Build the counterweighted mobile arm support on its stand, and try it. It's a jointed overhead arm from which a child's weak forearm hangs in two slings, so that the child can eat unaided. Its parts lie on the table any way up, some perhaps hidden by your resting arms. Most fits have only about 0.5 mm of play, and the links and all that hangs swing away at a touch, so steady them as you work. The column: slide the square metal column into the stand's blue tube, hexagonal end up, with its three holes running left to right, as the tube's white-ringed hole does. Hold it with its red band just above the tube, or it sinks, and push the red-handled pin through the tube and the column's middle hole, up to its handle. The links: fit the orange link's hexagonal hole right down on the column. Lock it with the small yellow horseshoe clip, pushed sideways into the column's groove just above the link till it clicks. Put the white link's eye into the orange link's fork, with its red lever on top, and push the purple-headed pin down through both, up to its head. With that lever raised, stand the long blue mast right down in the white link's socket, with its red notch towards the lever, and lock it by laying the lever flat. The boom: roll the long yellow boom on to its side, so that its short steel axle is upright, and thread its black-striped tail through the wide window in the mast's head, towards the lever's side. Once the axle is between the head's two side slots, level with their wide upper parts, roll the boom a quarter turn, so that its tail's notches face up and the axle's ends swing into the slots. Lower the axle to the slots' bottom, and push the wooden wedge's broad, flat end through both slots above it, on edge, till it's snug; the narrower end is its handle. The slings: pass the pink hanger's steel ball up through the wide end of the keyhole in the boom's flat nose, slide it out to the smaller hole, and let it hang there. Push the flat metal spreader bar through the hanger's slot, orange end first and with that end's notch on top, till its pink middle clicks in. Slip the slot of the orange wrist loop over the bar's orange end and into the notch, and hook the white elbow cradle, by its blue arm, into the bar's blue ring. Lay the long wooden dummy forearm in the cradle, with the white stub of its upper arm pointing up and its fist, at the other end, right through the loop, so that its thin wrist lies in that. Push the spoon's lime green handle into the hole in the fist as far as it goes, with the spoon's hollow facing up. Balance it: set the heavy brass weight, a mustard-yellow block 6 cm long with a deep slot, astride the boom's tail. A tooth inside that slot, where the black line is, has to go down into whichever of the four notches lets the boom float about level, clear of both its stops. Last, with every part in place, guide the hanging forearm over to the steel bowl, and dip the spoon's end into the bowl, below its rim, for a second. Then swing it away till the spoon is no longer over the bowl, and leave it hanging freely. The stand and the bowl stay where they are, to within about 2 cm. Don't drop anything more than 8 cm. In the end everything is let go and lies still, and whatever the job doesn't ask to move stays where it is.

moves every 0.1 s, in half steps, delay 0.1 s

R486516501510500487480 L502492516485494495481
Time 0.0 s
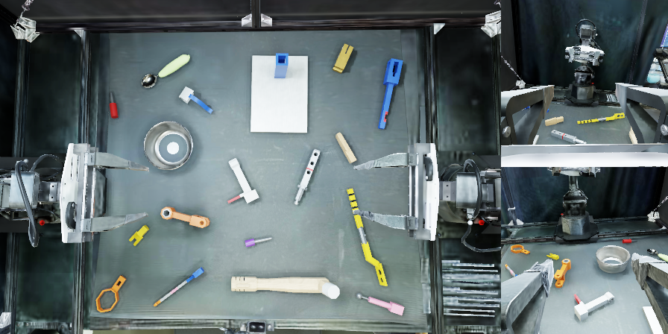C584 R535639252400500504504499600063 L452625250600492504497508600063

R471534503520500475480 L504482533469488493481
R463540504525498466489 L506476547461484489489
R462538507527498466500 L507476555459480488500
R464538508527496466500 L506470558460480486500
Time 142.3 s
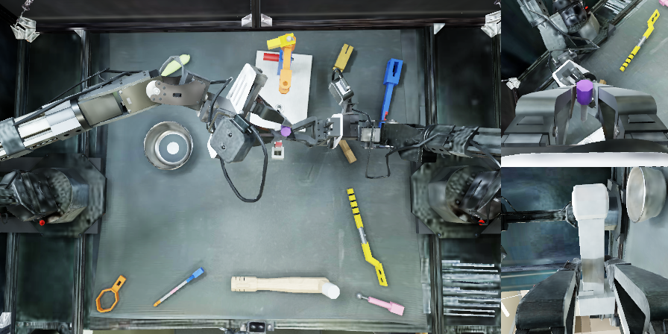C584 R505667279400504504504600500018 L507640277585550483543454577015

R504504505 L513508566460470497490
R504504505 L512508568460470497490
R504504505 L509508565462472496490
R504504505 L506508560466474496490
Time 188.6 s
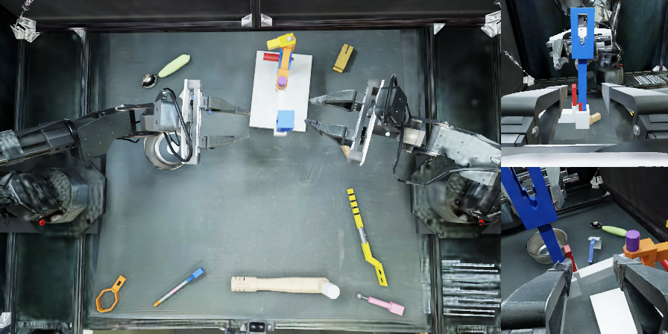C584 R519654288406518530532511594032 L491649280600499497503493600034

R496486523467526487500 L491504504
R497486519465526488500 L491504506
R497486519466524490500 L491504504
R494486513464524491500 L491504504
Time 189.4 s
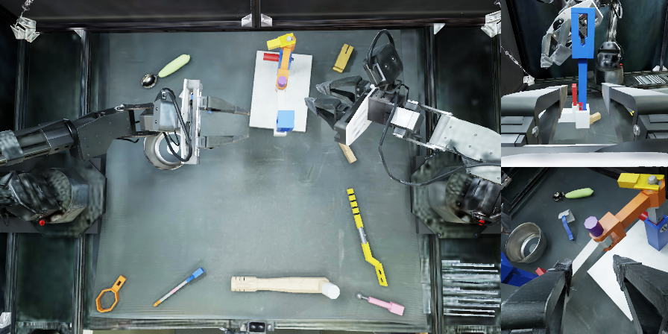C584 R520651294425550544564538566032 L490649280600499497503494600034

R488492509465520488500 L493504503
R488492507463520489500 L493504505
R488492509463520487500 L493504505
R489490511463518487500 L493504505
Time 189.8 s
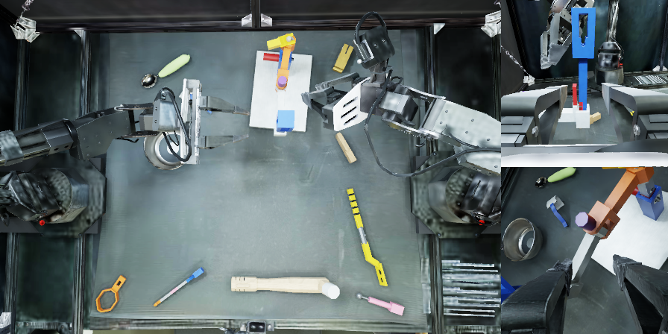C584 R518651295436566539576545548032 L490649280600499497502494600034

R493492514463520487500 L493506503
R490490513463520487500 L493504505
R488492509463518487500 L494504502
R488492507463516487500 L493504505
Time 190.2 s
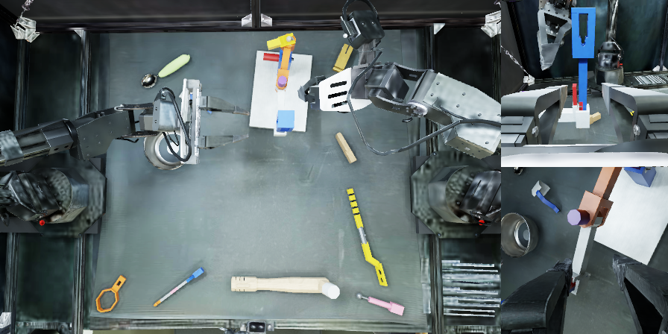C584 R517650296447580528585546527032 L490649280600499497502494600034

R490492506462516485500 L493504505
R490490506460514486500 L493504505
R486490503460512486500 L493504505
R486492501462510485500 L493504505
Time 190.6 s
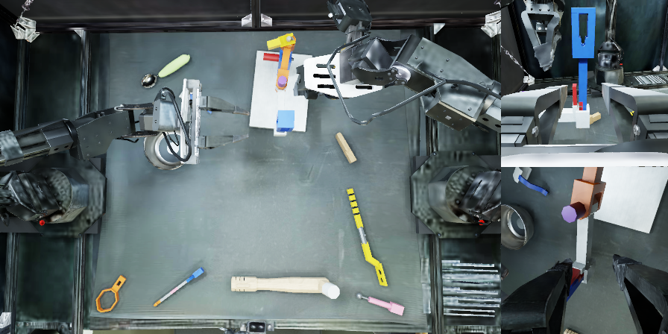C584 R515650296458590510591541508032 L490649280600499498502494600034

R485492500462508485500 L494504502
R484492498461506483500 L496502501
R484492498461504483500
R483494494461500483500
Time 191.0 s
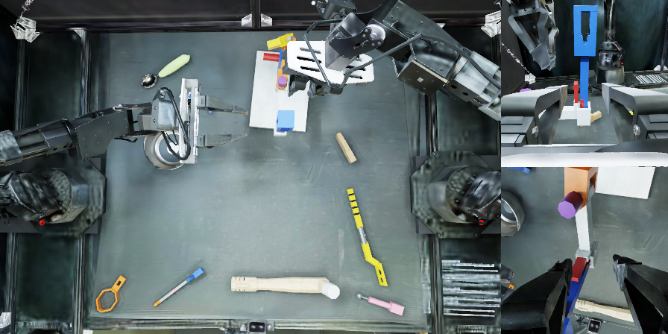C584 R512650295469594489595531494032 L490649281600499498502494600034

R484492491461498483500
R482494488461496483500
R482492488464494484500
R486490493477494490500
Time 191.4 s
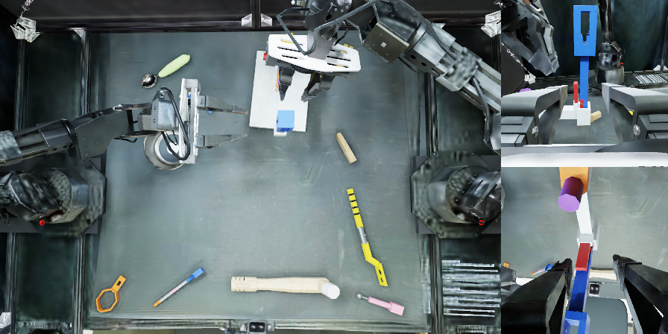C584 R509650293481591464598517490032 L489649281600499498502494600034

R489488494482492492500
R489490494484494493500
R488490492482492492500
R491490493487492494500
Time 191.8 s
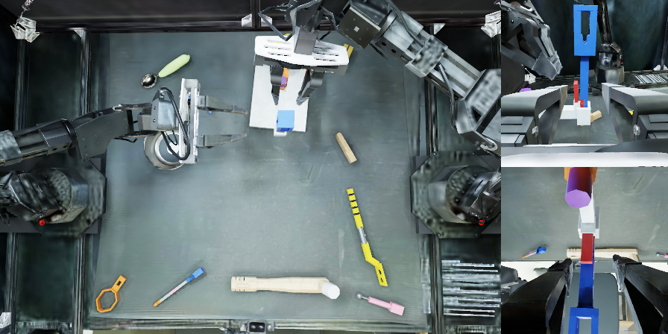C584 R506650292489587451599508492032 L489649281600500498502494600034

R492490490487492494500
R489488489487490494500
R493490492490492497500
R497488493496494500500
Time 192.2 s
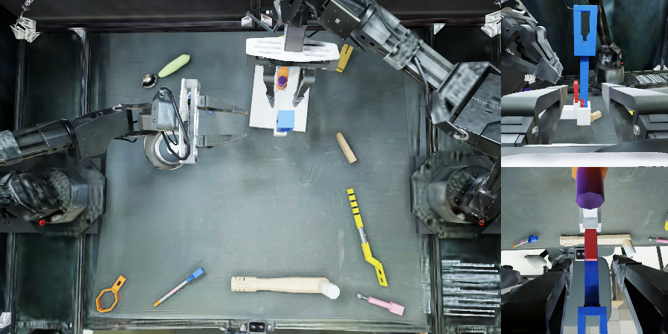C584 R505651291496582443600503496032 L489649281600500498502494600034

R496486495
R499488496
R499488496
R499488496
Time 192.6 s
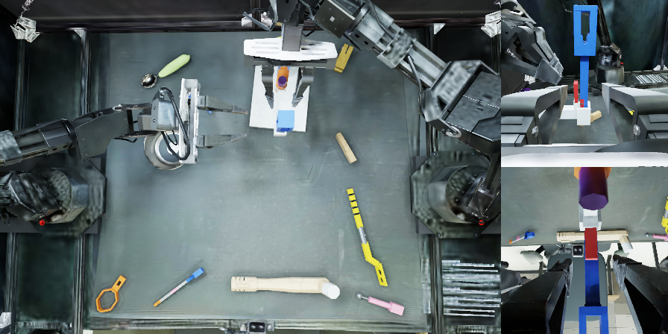C584 R504651291497581441600502498032 L489649281600500498502494600034

R499488496
R499488496
R499488496
R499488496
R499488496
R499488496
R499488496
R499488496
R499488496
R499488496
R497494486503500503494
R496500478504498505494
R498498479504498505500
R501496480504498505500
R504496483504498505500
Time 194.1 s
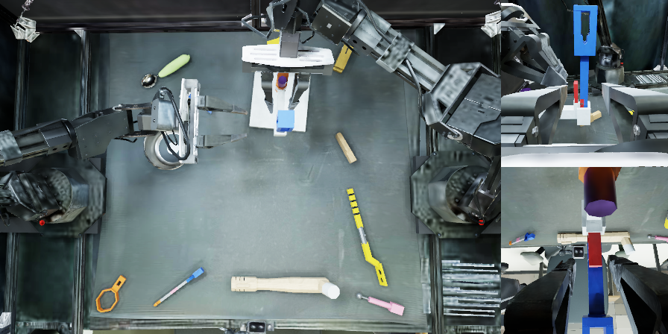C584 R504653289497581441600502498027 L489649281600500498502494600034

R505498485504498505500
R503494486504498505500
R501492487
R502492488
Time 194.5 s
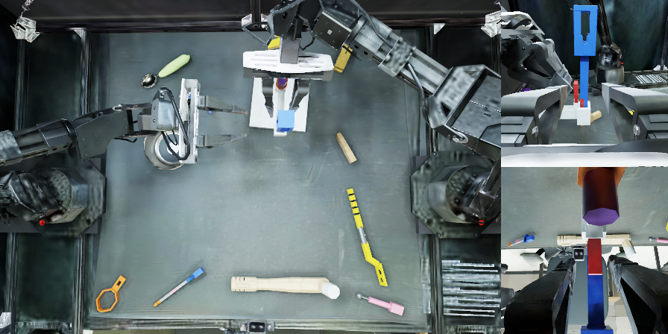C584 R504656288496581441600503498027 L489649281600500498502494600034

R503488490
R503486492
R505488496
R506494498501498504500
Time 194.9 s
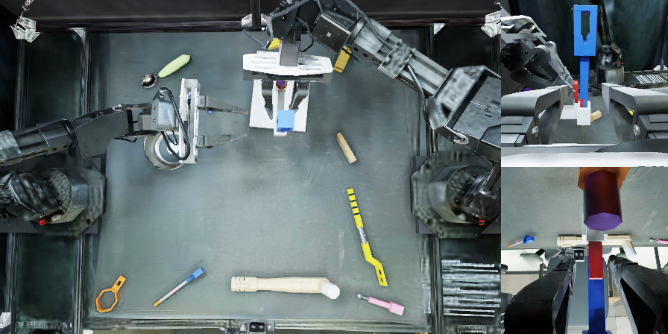C584 R504657287496581441600503498027 L489649281600500498502494600034

R506490498
R504488499
R504486499
R504486499
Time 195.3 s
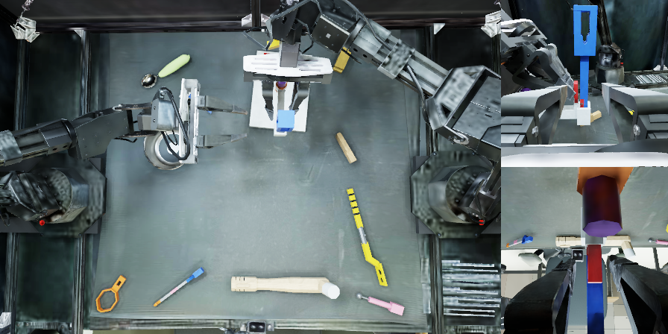C584 R504657287496581441600503498027 L489649281600500498502494600034

R504486499
R504486499
R504486499
R504488499
R502490499
R502494499
R499496498
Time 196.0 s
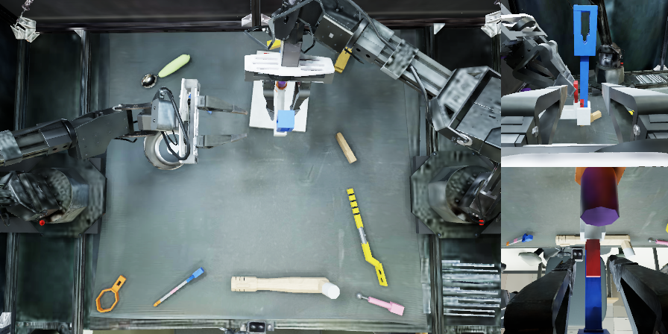C584 R504656287496581441600504499027 L489649281600500498502494600034

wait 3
R500498500500500500495
R500496500500500500495
R500498500500500500494
R500498500500500500494
R500498500500500500494
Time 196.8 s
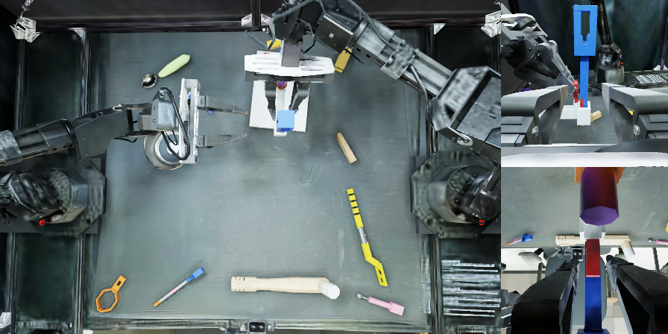C584 R504656287496581441600504499020 L489649281600500498502494600034

R500498500500500500494
R500498500500500500494
R500498500500500500494
R501498502500502500495
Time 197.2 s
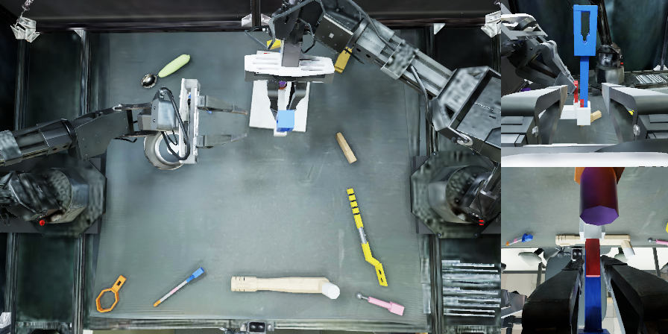C584 R504656287496581441600504499012 L489649281600500498502494600034

R500498500500500500495
R498496501500500500495
R500498500500500500495
R498498501500500500495
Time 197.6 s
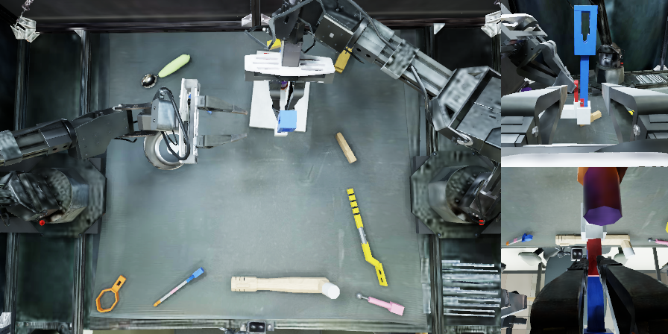C584 R504656287496581441600504499004 L489649281600500498502494600034

hold
hold
hold
hold
